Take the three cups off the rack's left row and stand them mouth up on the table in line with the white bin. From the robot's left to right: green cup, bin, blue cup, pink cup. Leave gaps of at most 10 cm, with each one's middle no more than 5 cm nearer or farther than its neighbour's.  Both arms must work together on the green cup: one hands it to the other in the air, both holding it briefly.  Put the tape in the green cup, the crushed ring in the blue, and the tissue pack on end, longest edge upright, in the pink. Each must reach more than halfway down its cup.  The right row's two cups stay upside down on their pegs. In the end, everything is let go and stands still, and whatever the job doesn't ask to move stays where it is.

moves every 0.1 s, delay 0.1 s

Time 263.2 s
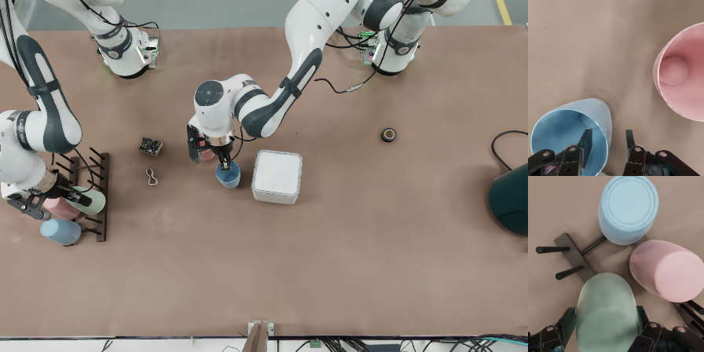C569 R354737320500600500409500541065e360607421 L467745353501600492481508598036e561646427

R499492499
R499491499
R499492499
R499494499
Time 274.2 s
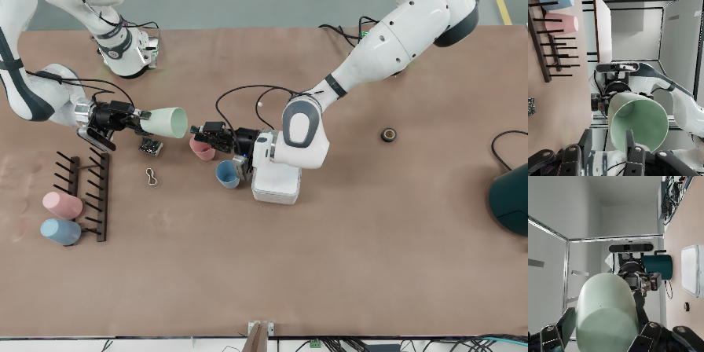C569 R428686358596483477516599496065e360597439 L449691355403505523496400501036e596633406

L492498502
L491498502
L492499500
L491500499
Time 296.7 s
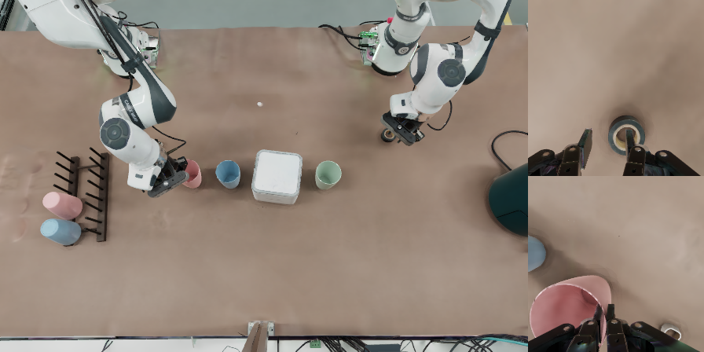C569 R428744338511599507415513449004e377609421 L613751381500600503433498574036e623594450

R503503500 L509511508
R503502504 L509512507
R502502505 L508513507499502500500
R501502505 L508514506
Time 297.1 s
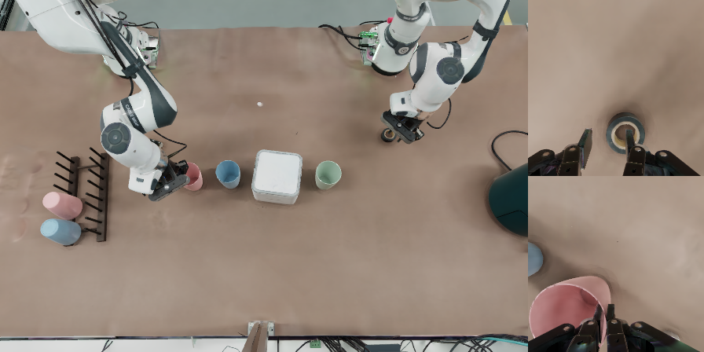C569 R429744336512599506415513448004e377610420 L614753382500600501433499574036e623594449

R500502504 L507514505
R500502504 L507512504
R499502504 L506509503
R499502504 L506506503
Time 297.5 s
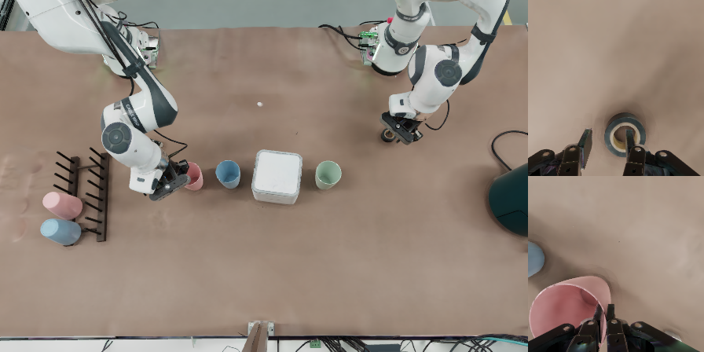C569 R429744337512599506416513448004e377610420 L614756383500600502434499575036e623595446

R499502504 L506503502
R499502504 L506502501
R499502504 L506502501
R499502504 L505502502
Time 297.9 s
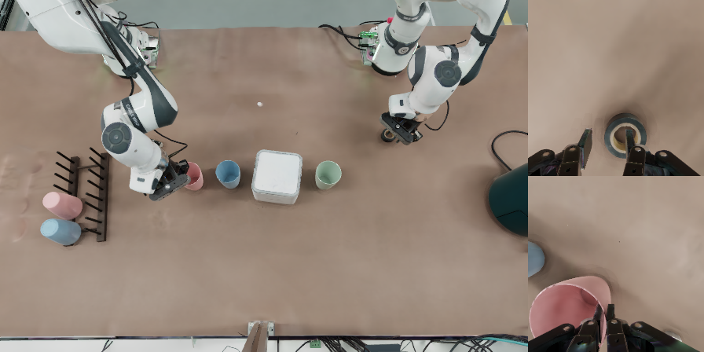C569 R429744337512599506416513448004e377610420 L615757383500600501434499575036e623596445

R499502504 L504502503
R499502504 L501502503
R499502504 L500501502
R499502504
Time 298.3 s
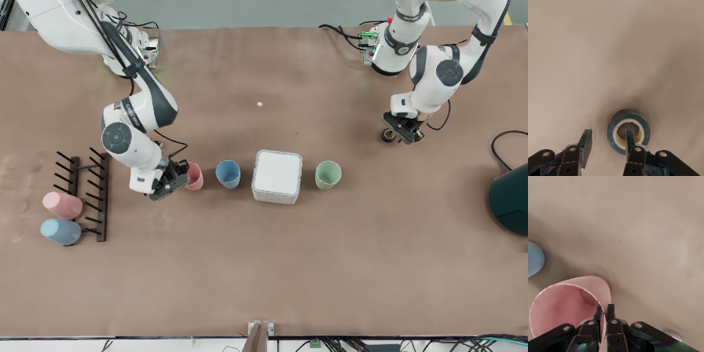C569 R429744337512599506416513448004e377610420 L616757384500600501434499575036e623596445

R499502504
R499502504
R499502504
R499502504
R499502504500501500532
R499501504500501500532
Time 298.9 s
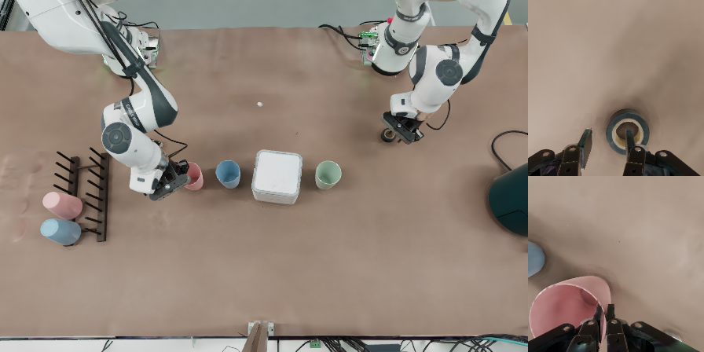C569 R429744337512599506416513448004e377610420 L616757384500600501434499576036e623596445

R499501504500501500532 L499501500
R499497501500501500521
R499478497499501500509 L500506500
R499462495 L500511501
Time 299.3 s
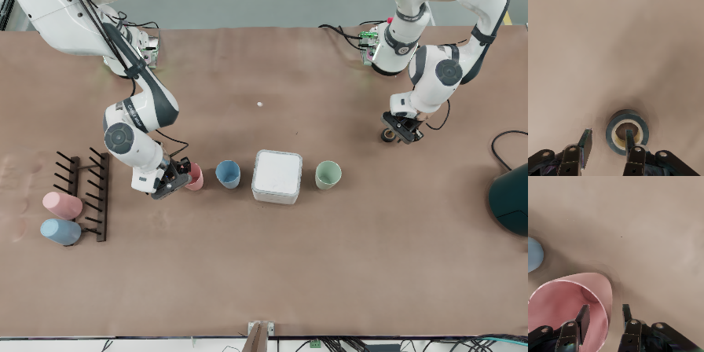C569 R429746339511599508416514448036e377610420 L616757384500600501435499576036e623596444

R499453495 L500513501
R492443497500501501500 L500512502
R486438501501502502500 L500509501
R485447502502502502500 L501505500
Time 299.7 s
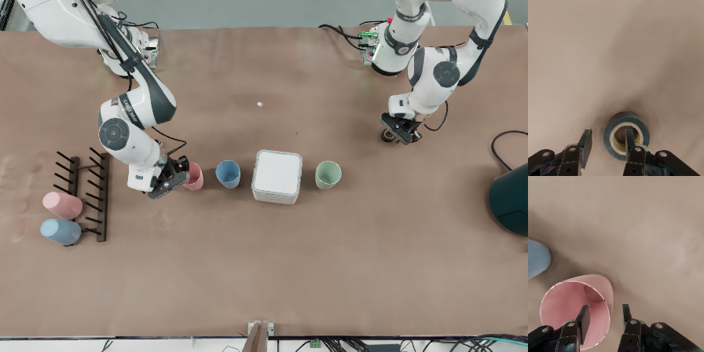C569 R429738337511599506416513448035e376608422 L615760384500600500435499576036e623597442

R474457505503504504500 L501502499
R464466506504505506500 L501500498
R465474505504505506500 L501500498
R458481505504506507500 L501500498
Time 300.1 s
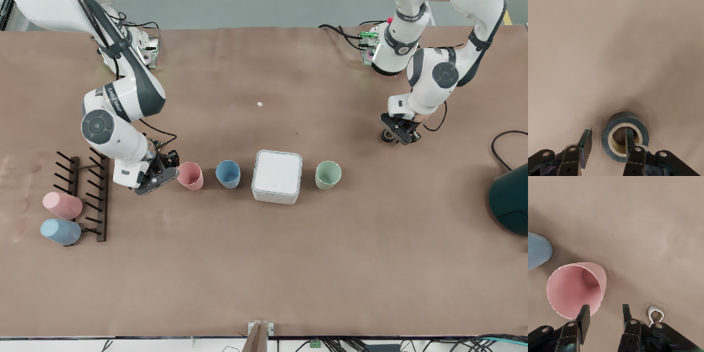C569 R423729337509599509414512450035e374604427 L615761385500600501435499576036e623597440

R454486506504507508500 L501500498
R459488507503506507500 L501500498
R462498508504507508500 L500500498
R466506509504507508500 L500500498
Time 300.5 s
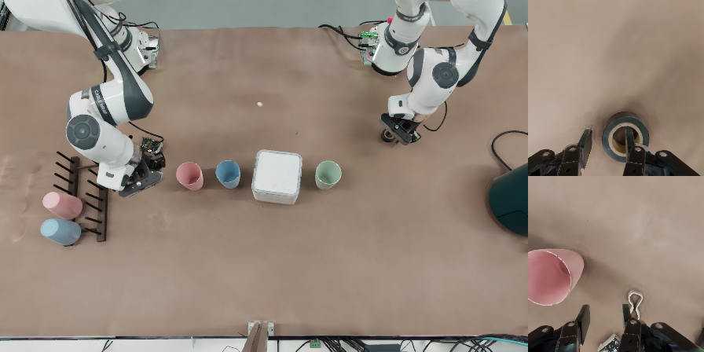C569 R412729337504599512412509454035e372604427 L616761385500600501435499576036e623597440

R472508509504506508500
R479512506504506507500
R484513503503505506500
R488513501503504506500
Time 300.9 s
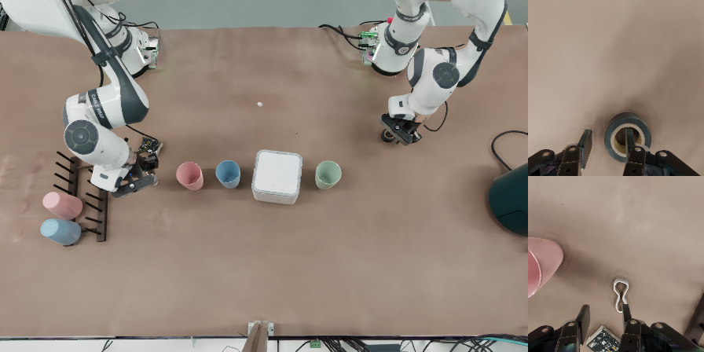C569 R405734340498599516409505459035e372604426 L616761384500600500434500575036e623597440

R490511499502504505500
R492507497501504504500
R493504495501503504500
R494502493500503504500
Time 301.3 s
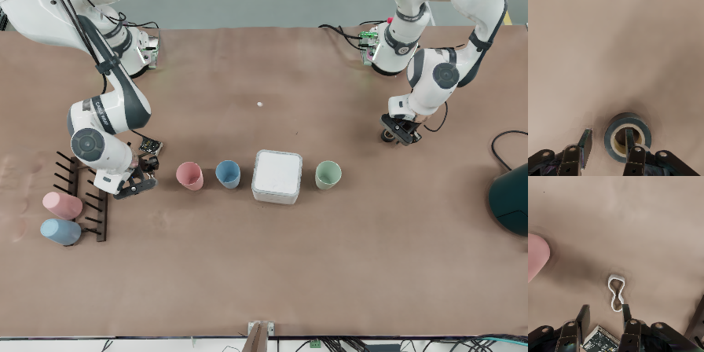C569 R402739342496598519408503461035e372606423 L616761384500600500434499575036e623597440

R495501492500503504500
R495502491500503504500
R496501491499502503500
R497498491499502503500
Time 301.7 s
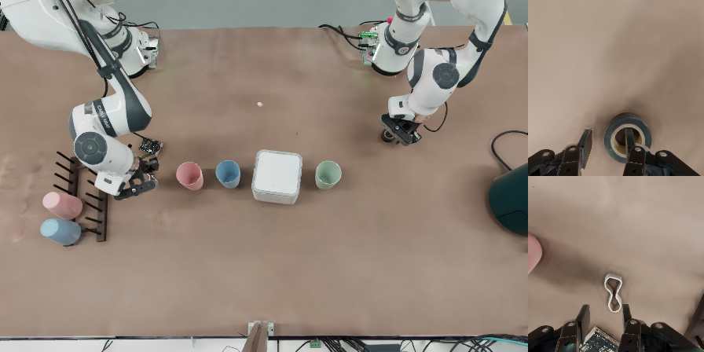C569 R401742342494598520407502463035e372607422 L616761384500600501434499575036e623597440

R498496490499502502500
R498493490499502502500
R499493490498501502500
R499493491499501502500
